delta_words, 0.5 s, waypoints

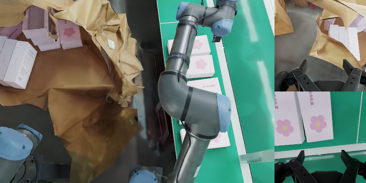R 325 1080 666, 1 100 3, 1 -3 100, 88. L -838 801 401, 2 87 49, 100 2 -7, 87. Camera 1228, -5 95 32, 100 6 0

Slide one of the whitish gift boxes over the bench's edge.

R right 23 down 38 away 5 tipnear 2 ccw 5 tipleft 1
